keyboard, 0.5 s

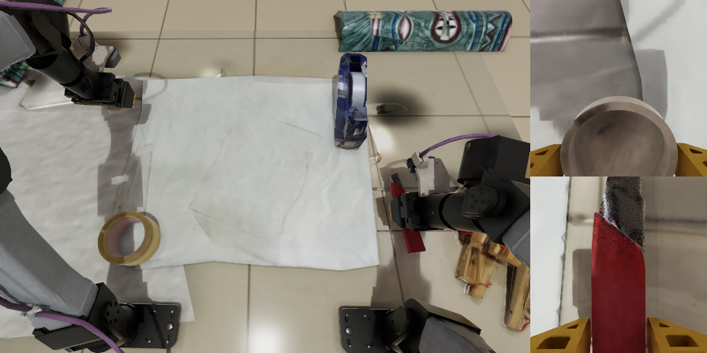R 285 499 143, -4 95 30, 100 2 6, 28. L -357 468 398, 3 96 29, 100 0 -10, 56. Camera 546, -1 92 40, 100 1 0

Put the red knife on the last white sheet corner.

R> a75 f22 s37 e1 x14 L> d39 f29 w76 x13
